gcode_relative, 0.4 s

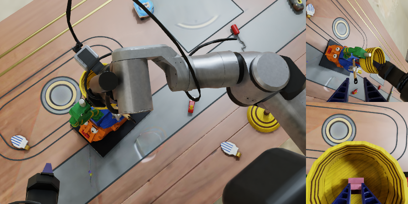R 526 31 219, 49 6 -87, 14 -99 0, 16. L 396 247 365, 70 -34 -63, 38 -57 73, 22. Camera 142 183 1201, 26 -21 -94, -63 -78 0

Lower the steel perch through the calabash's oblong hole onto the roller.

T1 G91 G1 X-0.6 Y0.9 Z-0.1 A0.0 B0.1 C0.1 S13.9
T2 G91 G1 X0.0 Y0.0 Z0.0 A0.0 B0.0 C0.0 S20.8
